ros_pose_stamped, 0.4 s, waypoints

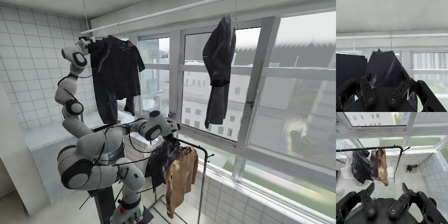R 353 -288 1501, 51 -3 -86, -1 -100 2, 88. L 305 540 2215, 97 10 23, 11 -99 -3, 88. Camera -332 -856 2101, 69 63 -35, 68 -73 1
right_pose: {position: {x: 0.3531, y: -0.2876, z: 1.5014}, orientation: {x: 0.965, y: -0.003, z: 0.262, w: 0.013}}
right_gripper: {position: 0.0884}
left_pose: {position: {x: 0.3047, y: 0.5400, z: 2.2153}, orientation: {x: -0.619, y: -0.021, z: -0.783, w: 0.051}}
left_gripper: {position: 0.0884}

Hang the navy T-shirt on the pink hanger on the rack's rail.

left_pose: {position: {x: 0.3418, y: 0.5471, z: 2.2313}, orientation: {x: -0.606, y: -0.032, z: -0.794, w: 0.043}}
left_gripper: {position: 0.0844}
